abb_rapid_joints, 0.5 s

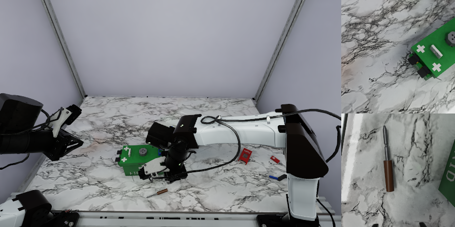R joints 70 115 92 -58 -6 -35, 131 1 86, -2 19 -98, 96 27 3, 32. L joints -35 38 54 -62 -1 -2, 163 288 235, 59 -38 -72, -54 -84 0, 18. Camera -175 -1 643, 76 0 -65, 1 -100 1
T_ROB_R: MoveAbsJ [70.5,115.0,92.4,-58.0,-5.6,-35.3], vmax, fine, tool0;
T_ROB_R: g_MoveTo 32.0;
T_ROB_L: MoveAbsJ [-35.0,37.6,53.6,-62.2,-1.2,-1.8], vmax, fine, tool0;
T_ROB_L: g_MoveTo 18.4;

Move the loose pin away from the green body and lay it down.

T_ROB_R: MoveAbsJ [71.8,118.5,93.9,-57.7,-7.0,-37.4], vmax, fine, tool0;
T_ROB_R: g_MoveTo 31.2;
T_ROB_L: MoveAbsJ [-35.0,37.5,53.6,-62.0,-1.0,-1.8], vmax, fine, tool0;
T_ROB_L: g_MoveTo 18.9;
